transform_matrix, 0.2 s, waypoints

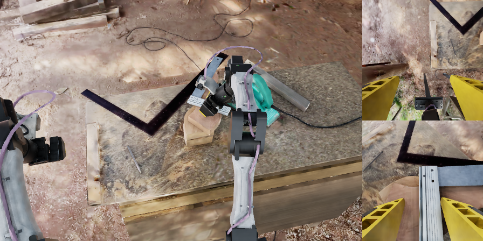R 521 -257 123, 31 53 -79, 82 -57 -7, 66. L 279 272 298, 45 -2 -89, 0 -100 3, 94. Camera -249 -9 1003, 62 -12 -77, -20 -98 0
right matrix: 0.488 0.818 0.305 0.521 0.623 -0.571 0.535 -0.257 0.612 -0.071 -0.788 0.123; gripper: 0.066
left matrix: 0.895 0.003 0.446 0.279 0.014 -1.000 -0.022 0.272 0.446 0.027 -0.895 0.298; gripper: 0.094

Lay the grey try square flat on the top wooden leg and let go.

right matrix: 0.486 0.818 0.307 0.521 0.625 -0.572 0.531 -0.257 0.610 -0.066 -0.790 0.123
left matrix: 0.895 0.003 0.447 0.279 0.014 -1.000 -0.023 0.272 0.446 0.027 -0.894 0.298
